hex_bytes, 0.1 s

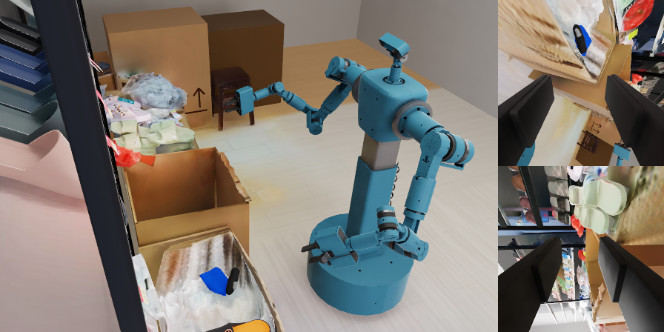R -115 1067 2113, -82 9 -56, 7 100 6, 32. L 209 1118 1088, -77 57 29, -54 -82 20, 45. Base. Camera 1992, 0 56 83, 100 0 0

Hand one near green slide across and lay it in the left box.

8008008008008008008D0800800800800800800651842800800
